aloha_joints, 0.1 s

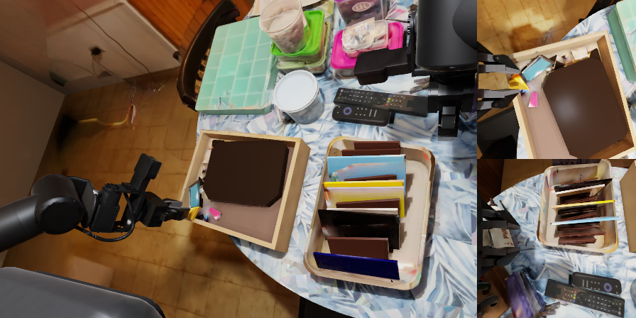R joints -101 -37 119 -98 -45 54 54, 422 -194 161, -23 2 -97, 97 -9 -23, 32. L joints -17 106 -52 -131 91 37 13, 245 391 128, 19 -8 -98, -42 -91 0, 28. Camera 156 -173 743, 29 53 -79, 16 -85 -51
[-0.291, 1.851, -0.903, -2.281, 1.580, 0.651, 0.224, 0.26, -1.764, -0.640, 2.085, -1.705, -0.789, 0.939, 0.947, 0.30]

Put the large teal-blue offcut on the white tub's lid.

[-0.280, 1.838, -0.913, -2.268, 1.543, 0.640, 0.200, 0.52, -1.764, -0.641, 2.085, -1.705, -0.789, 0.939, 0.947, 0.31]
